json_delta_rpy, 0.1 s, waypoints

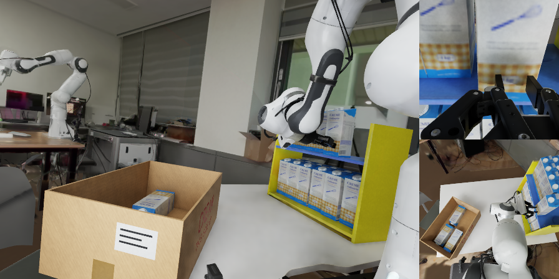R 550 -345 336, 7 -97 -22, -100 -7 1, 33. Camera -176 382 359, 96 -29 -7, -28 -95 12

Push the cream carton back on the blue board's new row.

{"arm": {"position": {"x": 12.1, "y": -35.6, "z": -5.0}, "rotation": {"roll": -2.6, "pitch": -0.3, "yaw": 0.4}, "grip": 0.39}}
